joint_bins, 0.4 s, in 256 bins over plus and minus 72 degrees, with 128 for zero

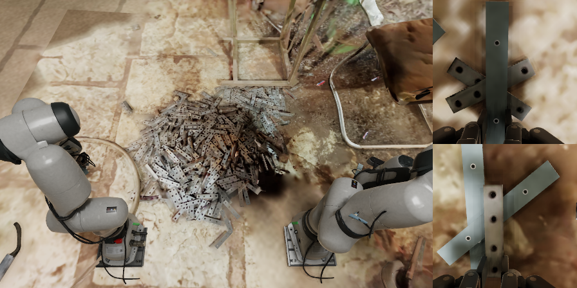R joints 64 -12 -135 -163 -49 168 10, 176 -701 29, 0 -1 -100, -54 -84 0, 20. L joints 5 20 29 -150 -40 164 29, 306 695 16, 1 0 -100, 66 -75 0, 23. Camera -155 -16 1214, 44 1 -90, 0 -100 -1

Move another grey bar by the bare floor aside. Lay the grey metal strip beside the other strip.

50 140 207 121 176 126 98 1 125 125 132 127 133 126 124 1
